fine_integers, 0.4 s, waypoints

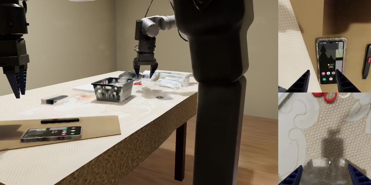R 422 -333 73, 26 -26 -93, -71 -71 0, 71. L 394 450 141, 0 0 -100, 61 -79 0, 42. Camera -216 866 294, 47 -85 -22, -87 -49 0
42168,-33318,7280,27263,-11258,5274,7061,39378,45027,14112,-29758,-10059,-74,4192

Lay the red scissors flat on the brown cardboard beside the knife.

50950,-40593,5938,22249,-15644,6810,7088,39039,48007,15072,-29694,-10330,-81,4310
